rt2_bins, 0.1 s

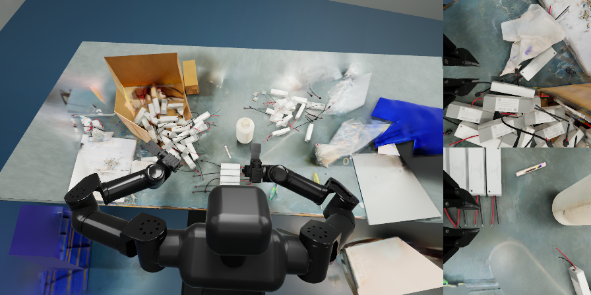R 356 -106 68, 26 -1 -97, -1 -100 1, 29. L 350 304 94, 12 17 -98, 81 -58 0, 19. Camera 37 37 1213, 36 1 -93, 5 -100 1

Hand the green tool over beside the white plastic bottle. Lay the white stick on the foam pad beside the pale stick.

0 124 123 128 128 127 123 171 131 117 128 128 127 123 207
